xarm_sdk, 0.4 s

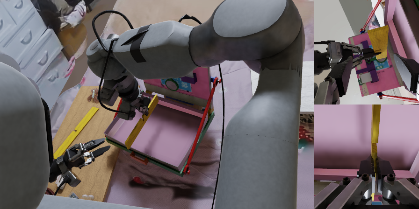R 480 80 237, 24 -1 -97, 27 96 6, 6. L 342 181 256, 59 -81 -3, 16 15 -98, 57. Camera 1 -193 860, 61 29 -74, 19 -96 -22
right.set_servo_cartesian([480.3, 79.7, 237.4, 176.7, 13.6, 163.4])
right.set_gripper_position(50)
left.set_servo_cartesian([341.7, 181.4, 255.8, -91.9, 12.7, -144.3])
left.set_gripper_position(479)

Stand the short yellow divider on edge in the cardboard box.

right.set_servo_cartesian([501.2, 65.9, 225.8, 179.2, 11.5, 161.5])
right.set_gripper_position(0)
left.set_servo_cartesian([342.0, 182.5, 255.1, -91.9, 12.6, -144.2])
left.set_gripper_position(480)
